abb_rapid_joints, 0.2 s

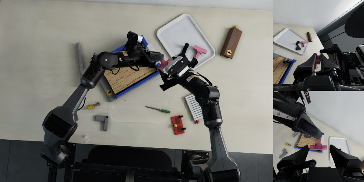R joints 12 86 -73 36 45 -48, 377 -127 285, 55 54 -64, 69 -72 -1, 71. L joints -28 115 -104 -65 49 22, 408 -90 300, 25 -88 -40, -48 -47 74, 16. Camera 127 -26 1315, 14 1 -99, 7 -100 0
T_ROB_R: MoveAbsJ [12.0,86.0,-73.3,35.8,44.8,-48.4], vmax, fine, tool0;
T_ROB_R: g_MoveTo 70.5;
T_ROB_L: MoveAbsJ [-27.6,115.5,-104.1,-65.4,48.8,21.8], vmax, fine, tool0;
T_ROB_L: g_MoveTo 15.9;

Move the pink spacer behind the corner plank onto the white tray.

T_ROB_R: MoveAbsJ [13.0,87.0,-72.3,35.9,43.0,-48.4], vmax, fine, tool0;
T_ROB_R: g_MoveTo 71.5;
T_ROB_L: g_MoveTo 0.0;
